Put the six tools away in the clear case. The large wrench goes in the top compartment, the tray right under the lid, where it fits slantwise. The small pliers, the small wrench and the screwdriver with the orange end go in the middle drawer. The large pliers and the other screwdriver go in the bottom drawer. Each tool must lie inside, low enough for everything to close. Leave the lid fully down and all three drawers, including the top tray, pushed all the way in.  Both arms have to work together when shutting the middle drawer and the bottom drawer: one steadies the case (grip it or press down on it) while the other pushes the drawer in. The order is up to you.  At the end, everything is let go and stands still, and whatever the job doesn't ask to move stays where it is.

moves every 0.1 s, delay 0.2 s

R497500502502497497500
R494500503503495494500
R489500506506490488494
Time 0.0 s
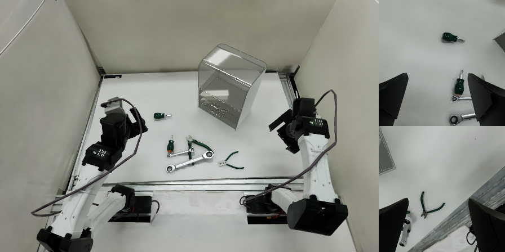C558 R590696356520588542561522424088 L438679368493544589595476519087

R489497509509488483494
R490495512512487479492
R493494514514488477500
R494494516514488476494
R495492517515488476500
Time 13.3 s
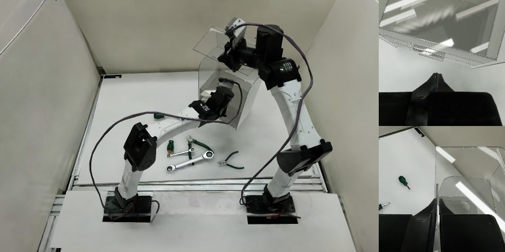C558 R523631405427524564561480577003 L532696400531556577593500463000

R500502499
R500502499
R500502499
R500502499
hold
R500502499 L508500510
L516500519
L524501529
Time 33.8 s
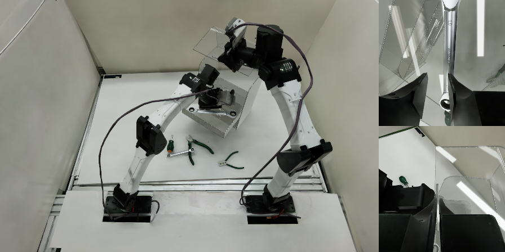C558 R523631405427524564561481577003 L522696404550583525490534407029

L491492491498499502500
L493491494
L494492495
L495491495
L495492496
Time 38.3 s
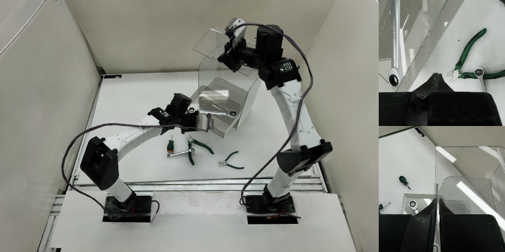C558 R523631405427524564561481577003 L506706375567570524496536407000

L521514511502503495500
L522510514501503496500
L524502517501503496500
L526493520501503496500
L530487525502504495500
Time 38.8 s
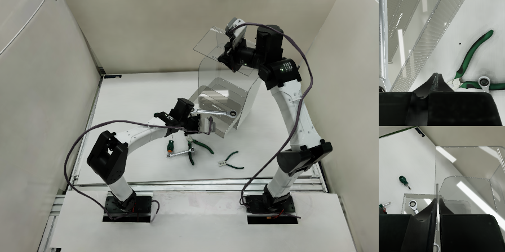C558 R523631405427524564561481577003 L510714380567570524496536407000

L531488527502503495500
L533492531501503496500
L534493533501503496500
L528493526500503497500
L527493526500503497500
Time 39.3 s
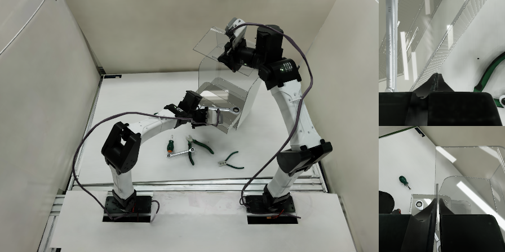C558 R523631405427524564561481577003 L519712391569568525496538407000

L527493526500503498500
L524493523500503498500
L523494522500503497500
L520495519499503498500
L519495518499503498500
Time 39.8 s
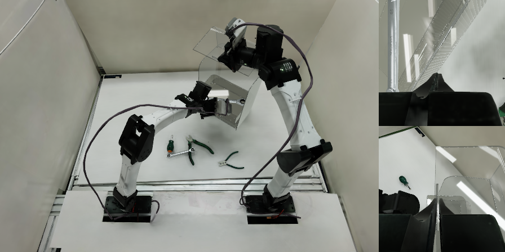C558 R523631405427524564561481577003 L528712401569567526497539408000

L518496517500503498500
L515497513500503498500
L513497511499503499500
L514497512499503499500
L514497512499503498500
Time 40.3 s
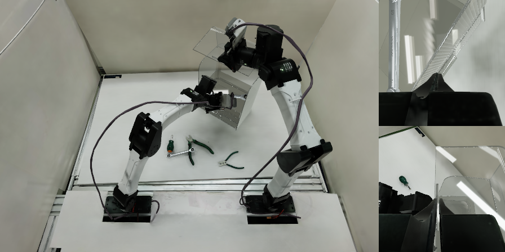C558 R523631405427524564561481577003 L534711409570567526497538408000

L510497507500503498500
L509496506502503497500
L508495506503503497500
L508495506503503497500
L508495506503503496500
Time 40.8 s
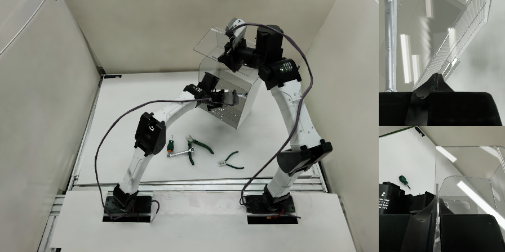C558 R523631405427524564561481577003 L535712410569569523496535406000

L508495507504503496500
L503494499504503496500
L497493492504502497500
L490486483504502497515
L482475475504501498515
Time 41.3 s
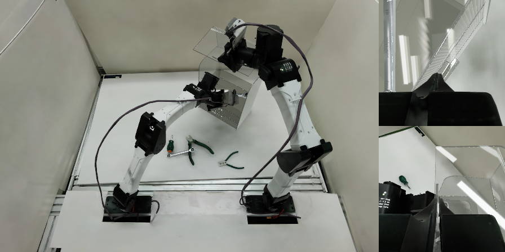C558 R523631405427525564561481577003 L536713410570568522495535406000

L482469474502501500529
L486460478502501499517
L492461486503501498511
L493473487
L493483487
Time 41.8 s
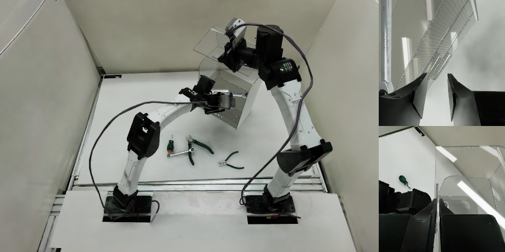C558 R523631405427525564561481577003 L532708405572566524496538408029

L493487488
L493487488
L493488488
L493488488
L495491490
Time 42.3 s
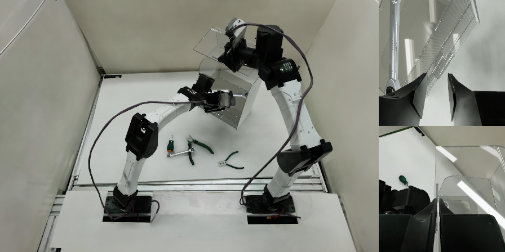C558 R523631405427525564561481577003 L531705404572565524496538408029

L497497493
L499505496
L500510498
L501509498
L502506500
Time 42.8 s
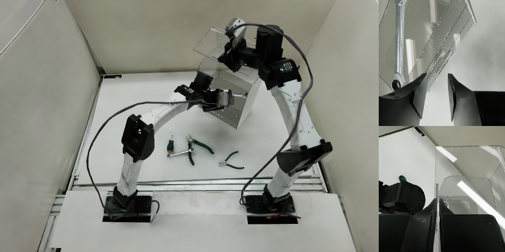C558 R523631405427525564561481577003 L530702403572566524496538408029

L502505501
L501505502
L501505502
L501505501
L502505501
L501505501
L501505501
L501504501
L501504501
L501502501
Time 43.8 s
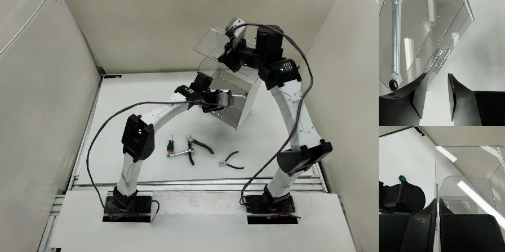C558 R523631405427525564561481577003 L530703402571566523495538408029

hold
hold
L501498501
L501498501
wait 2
L495498497500496499500
L489498494499492498500
L479496488498485496505
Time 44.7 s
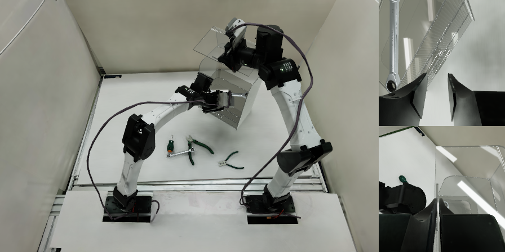C558 R523631405427525564561481577003 L530704403571566523495538408029

L472481485499478494505
L469463487502473490506
L471453491505471488500
R497506497503499498498 L472457492504470488505
R495513494506499495498 L471467492502469489500
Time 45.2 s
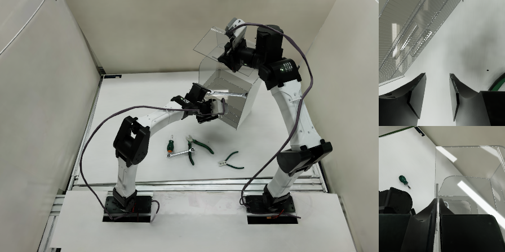C558 R523631405427525564561481577003 L519710395566568531513530405035

R491525490512499490498 L470475491500468490505
R489532489518499486498 L469478490500468491500
R488537490522500484498 L468476490500467490505
R489537494525500483497 L468474490501467490500
R491534498527501483497 L467475490501467490505
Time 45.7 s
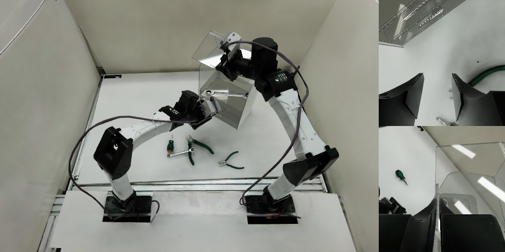C558 R521642400429526565557469576004 L509706388558565548544525414041

R491531501529500483497 L466476490501467490500
R493530504531500482497 L465479490500467490505
R494529505531499482497 L463481489500467491500
R495529507532499482497 L462483487499466491505
R496528508532499482497 L460486484498466492500
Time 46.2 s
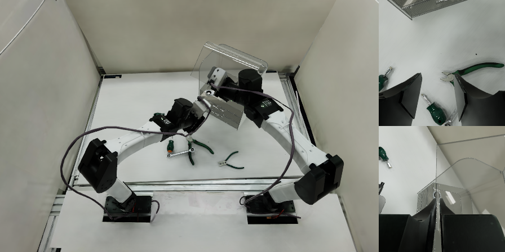C558 R519663397435524572547439564005 L498702382544562565573517434049

R498528510532498481497 L458489482497466493506
R499527511532498481497 L456491482497466494500
R500526513532498481497 L454492481496466495506
R500527516533498481497 L452493480496466495500
R502527518533497480497 L452493479496467495505
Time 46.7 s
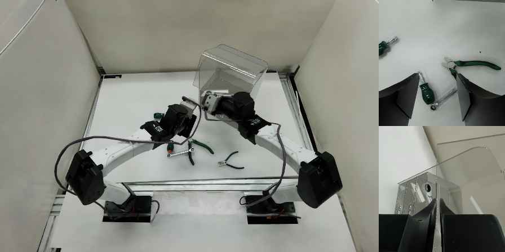C558 R521679399439519577534418547005 L488699377529562573590507458055

R503526519533496480497 L452495478497468496500
R502520518531495482496 L457496480498472498500
R501515516530495483496 L462497483498476499500
R500507512527494486496 L471498489499483501500
R498504510525494487496 L477498493500487502500
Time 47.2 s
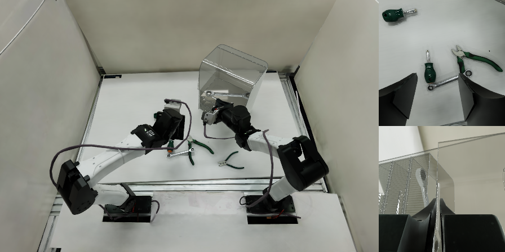C558 R527695407443512582514404524005 L477697371512564576599499485060

R496500507523493489496 L482497496501491502500
R497501506521494489496 L484495498502493503500
R497501504517495490497 L485495498503494503500
R497501501513496492497 L485494499503494503500
R498500500509497493521 L487495499503494502500
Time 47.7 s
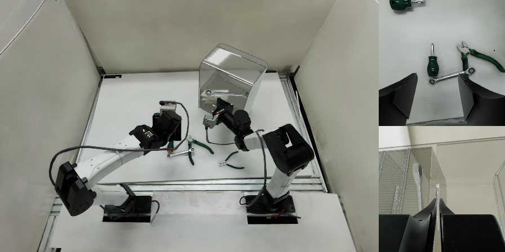C558 R528698411441502581506400506004 L475698369508566575600498491060

R498500499507498494522 L491497499502496502500
R498500499507498495519 L495499500501498502500
R498493499509499496500 L498501500
R498491499509499497500
R498490499508499498500
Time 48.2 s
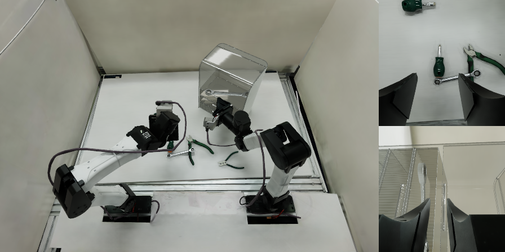C558 R528700411440504580501400505024 L471696369502564577600500497060

R498490499507499499500 L502501500
R495490489505499500505 L502501500
R491489479504499501505
R490498476500504501508
R489504476497509500500
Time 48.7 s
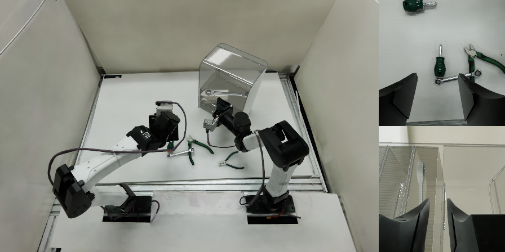C558 R529701409441502581497400501029 L471696369502564577600501497060

R490514484493514499500
R496519492491518498500
R504521500491522498500
R505525503490521498500
R504520505491518499500
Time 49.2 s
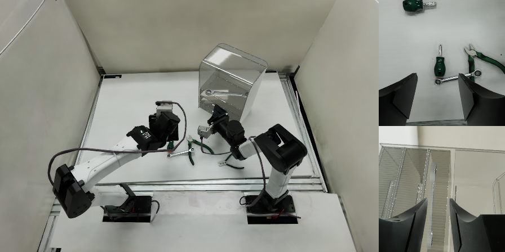C558 R525707403452510587493401507032 L471696369502564577600501497060

R501511508494514501500
R500502511496511503500
R498501511497508503500
R496500509498506503500
R495498508499503504500
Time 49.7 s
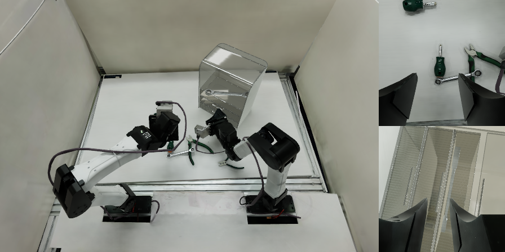C558 R529716405469520593489402518032 L471697369502564577600501497060

R494495509499502504500
R493493511500501505500
R493491513501500505500
R494492511501500505500
R495492509500500505500
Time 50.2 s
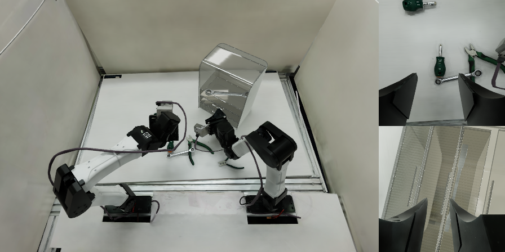C558 R529717407471522593489403519032 L471697369502564577600501496060

R491490506501499505500
R489489505501498505500
R489489505501498505500
R489489505501498505500
R490490504501499505500
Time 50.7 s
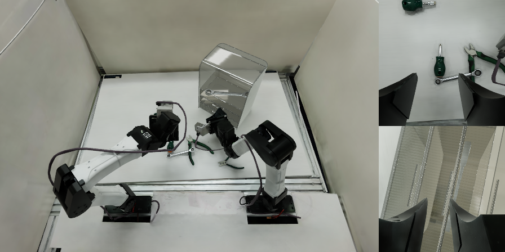C558 R531718408473522593489403520032 L471697369503564577600501496060

R493493502501499503500
R496497500
R497499499
R498499499
R498498499
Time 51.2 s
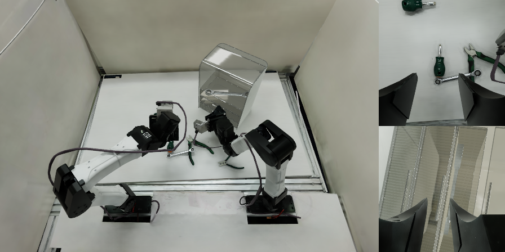C558 R529716410472521594493402519032 L471697369503564577600501496060

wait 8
R502499503500499500500
R505499507500498500500
R507499509501498500495
R507499510501499500495
R509499510501500500487
R508499509501500499490
R507501508500500499484
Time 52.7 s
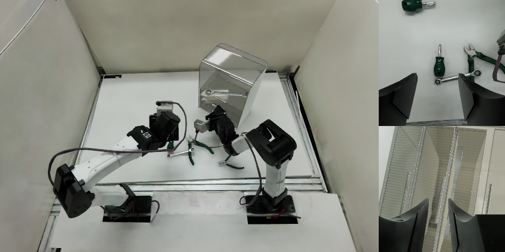C558 R529715411469520593494402519023 L471697369503564577600501496060

R507502507500500499490
R507502506500501498484
R507503505500501498490
R507501505501502499495
R507501505501502499495
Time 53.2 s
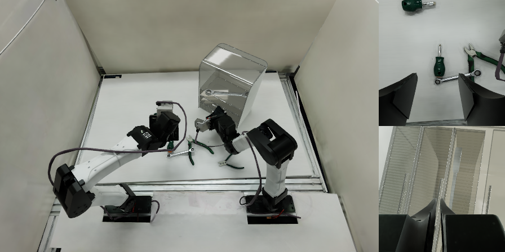C558 R529715412467521592494402520006 L471697369503564577600501496060

R508501505501502499495
R502501498
R496501490
R489501481
R483502472
R477502463
R472502456
R476502460
R475502459
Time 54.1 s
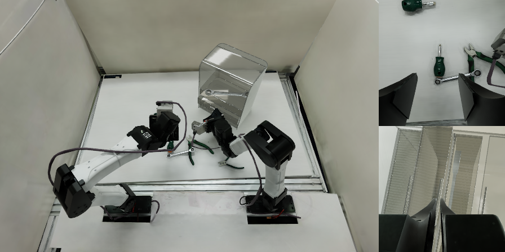C558 R523715404471519594493402518006 L471697369503564577600501496060

R474502458
R476502461
R474502459498498500496
R473502458497498500496
R478502465497498500496
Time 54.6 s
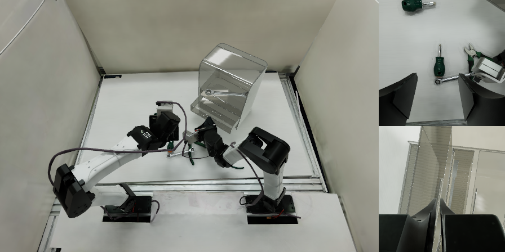C558 R514715393472518594494402517005 L471697369503564577600501496060

R481502469497498500496
R486502475498498499496
R486502476498498499496
R486502476498498499496
R489502481497498499496
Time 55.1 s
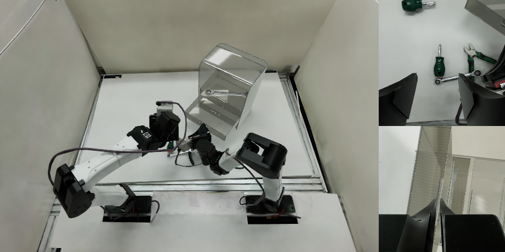C558 R508715384471518594494402517005 L471697369503564577600501496060

R493502486498498499496
R495502489498498499496
R495502489498498499496
R495502489498498499496
R495502489498498499496
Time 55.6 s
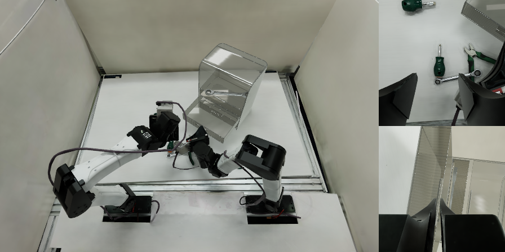C558 R507715383471518594494402517005 L471697369503564577600501496060

R495502489498498499522
R495502490498498498522
R497502494498498499519
R505501503
R509500508500503501500
R508499508501503502500
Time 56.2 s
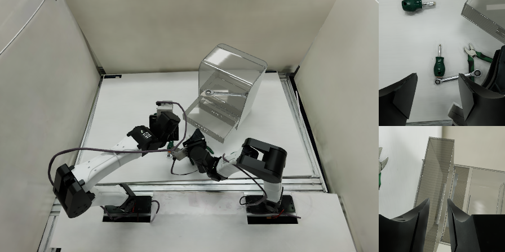C558 R503716378467521592491402519026 L471697369503564577600501496060

R505498505
R496497494
R488495485
R487479480499499501500
R488462479498500501500
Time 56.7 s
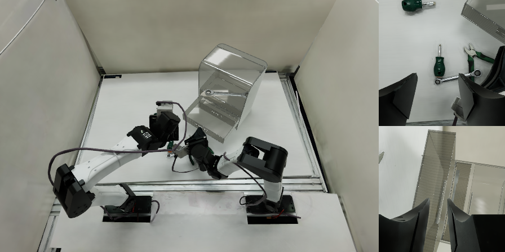C558 R505716379470521593492402520026 L471697369503564577600501496060

R499464482491499501500
R509476483484499502500
R518505482477497498500
R520527480472494494500
R521535481470493493500
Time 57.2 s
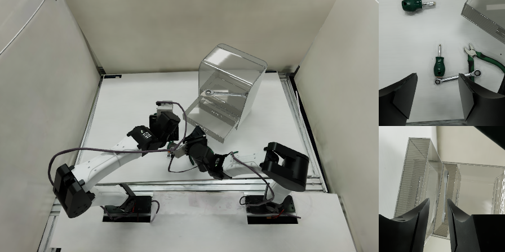C558 R504702371464529589499405530026 L471697369503564577600501496060

R521535481470493494500
R520531480470493496506
R518528479470492497506
R517525478469492498505
R516523478469492499500
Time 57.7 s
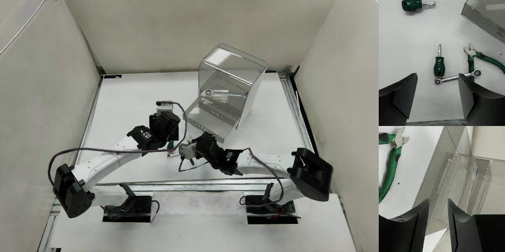C558 R514711366461557572494420559031 L471697369503564577600501496060

R515521477470491499500
R515522475470491499500
R515521474470490499500
R515520473470490500500
R515518473470490501505
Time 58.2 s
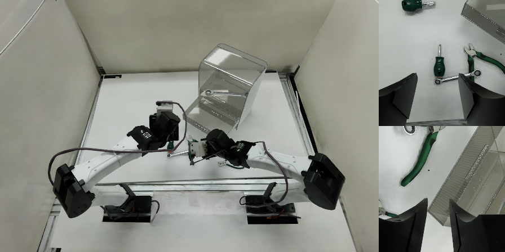C558 R521717362458575551492441580031 L471697369503564577600501496060

R515517472470489501505
R515516472470488501505
R513515473472487501500
R508514475477487500500
R506515475479488500500
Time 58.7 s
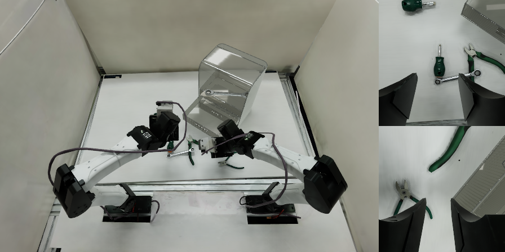C558 R530722356453586522490471595037 L471697369503564577600501496060

R505513477482489500500
R505510481484490500500
R505509484485491500500
R503507485487491500500
R503507486488492501500
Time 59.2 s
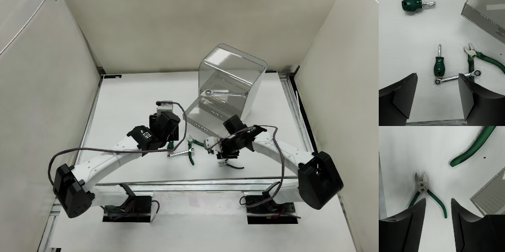C558 R533725352452588506486485598037 L471697369503564577600501496060

R503507485488492501500
R503507486488493501500
R500506488490493500500
R498504489492494501500
R497502490493494501500
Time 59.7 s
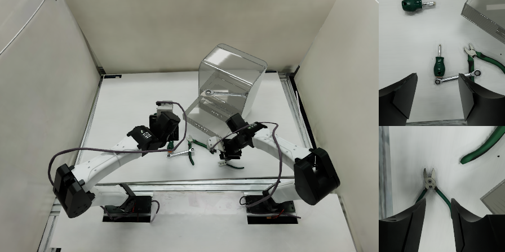C558 R535727349452588497483494598037 L471697369503564577600501496060

R497502491494495501500
R498502492494495500500
R498502493495496500500
R498502494496496500500
R499501495497497501500
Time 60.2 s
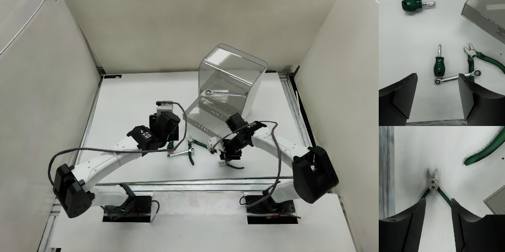C558 R535727349451587494480496598037 L471697369503564577600501496060

R499501496
hold
hold
hold
hold
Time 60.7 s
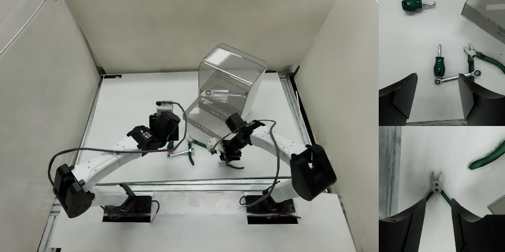C558 R534727347451586490478499597037 L471697369503564577600500496060

R498511499 L500511500
R496523497 L500522500
R496529496 L500537500
R497533494 L499545500
R497528496500502499500 L502542502
R496522498 L504537504502499497500
R498518498 L505530506503499497500
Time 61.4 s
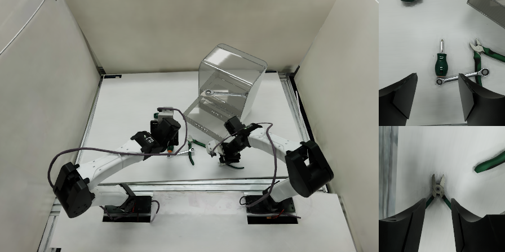C558 R534735347451587489477500597037 L470710368501566575600503496060

R499515498 L505525505503499497500
R501514497 L505521505503499497500
R501513496 L504517504502499497500
R502512495 L503512503502499497500
R502512495 L502510502502499498500
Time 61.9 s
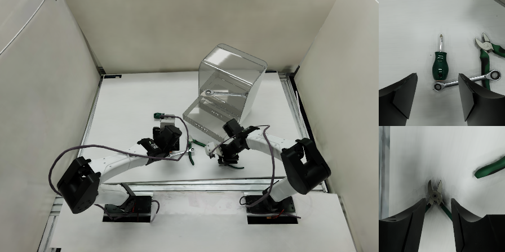C558 R533738347450586490478498598037 L471720369502565576600502496060

R502513495 L501510502
R502514494 L500512501
R503514494 L500513500
R503514494 L499512500
R502513494 L499510500
